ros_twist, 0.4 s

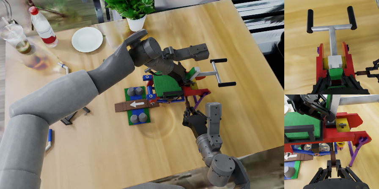R 435 -120 120, 87 25 -43, 23 -97 -11, 10. L 531 -102 177, 16 -62 -77, -97 -25 -1, 20. Camera 123 25 878, 43 4 -90, 10 -100 0

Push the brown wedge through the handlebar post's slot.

right_twist: {linear: {x: 0.017, y: 0.005, z: 0.000}, angular: {x: 0.00, y: 0.00, z: 0.00}}
right_gripper: {position: 0.000}
left_twist: {linear: {x: 0.000, y: 0.000, z: 0.000}, angular: {x: 0.00, y: 0.00, z: 0.00}}
left_gripper: {position: 0.000}
